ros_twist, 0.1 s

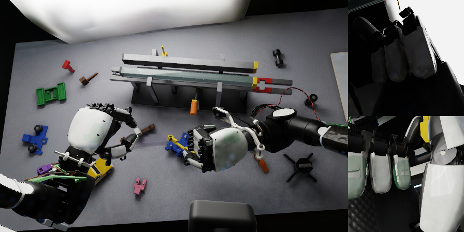R 269 71 108, -46 53 -72, 48 -53 -70, 13, tips 49 91 66, 50 54 71, 23 76 8, 36 74 -7, 49 74 -22. L 297 200 184, 22 -86 -46, 95 8 30, 13, tips 27 -98 62, 26 -59 64, 13 -81 3, 28 -79 -10, 44 -78 -23. Camera 142 22 852, 28 12 -95, 7 -99 -11

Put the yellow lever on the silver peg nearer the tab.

right_twist: {linear: {x: 0.002, y: -0.022, z: -0.041}, angular: {x: -0.09, y: -0.66, z: 0.30}}
right_gripper: {position: 0.000}
right_thumb: {thumb_x: 0.000, thumb_y: 0.000, thumb_z: 0.000}
right_index: {index_x: 0.000, index_y: 0.000, index_z: 0.000}
right_middle: {middle_x: 0.000, middle_y: 0.000, middle_z: 0.000}
right_ring: {ring_x: 0.000, ring_y: 0.000, ring_z: 0.000}
right_little: {little_x: 0.000, little_y: 0.000, little_z: 0.000}
left_twist: {linear: {x: 0.000, y: 0.000, z: 0.000}, angular: {x: 0.00, y: 0.00, z: 0.00}}
left_gripper: {position: 0.019}
left_thumb: {thumb_x: 0.000, thumb_y: 0.000, thumb_z: 0.000}
left_index: {index_x: 0.000, index_y: 0.000, index_z: 0.000}
left_middle: {middle_x: 0.000, middle_y: 0.000, middle_z: 0.000}
left_ring: {ring_x: 0.000, ring_y: 0.000, ring_z: 0.000}
left_little: {little_x: 0.000, little_y: 0.000, little_z: 0.000}
